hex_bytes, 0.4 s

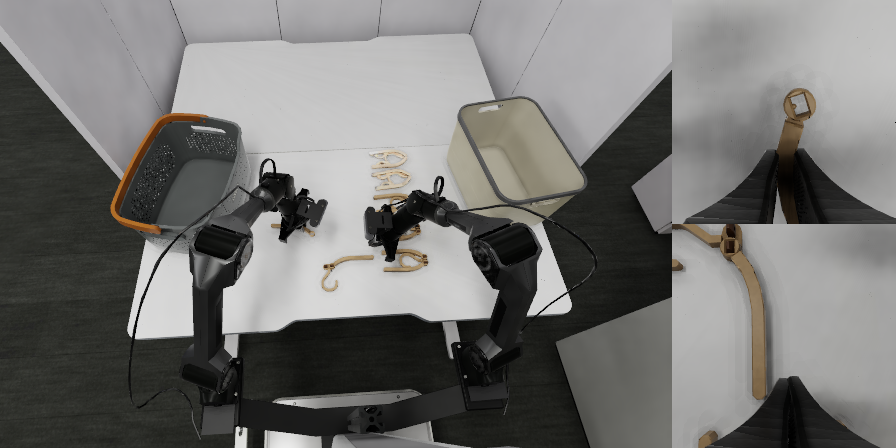R 105 934 450, -45 89 -2, 1 2 100, 0. L -101 945 507, 16 99 2, -36 8 -93, 10. Camera 993, 0 88 48, 100 0 0

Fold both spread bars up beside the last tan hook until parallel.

800800800800800800FFF98E9EC7F07D4802765FFF
